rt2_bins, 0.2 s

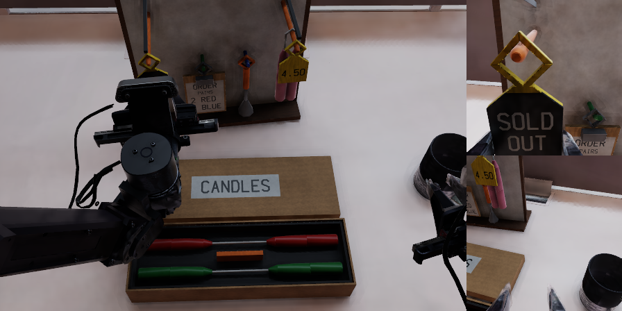R 314 -249 214, 91 28 -29, 30 -95 0, 28. L 496 130 189, 99 14 1, 14 -99 3, 43. Camera 4 -1 721, 58 2 -82, 2 -100 -1

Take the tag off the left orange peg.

0 130 144 116 106 149 145 182 126 128 130 128 128 128 255
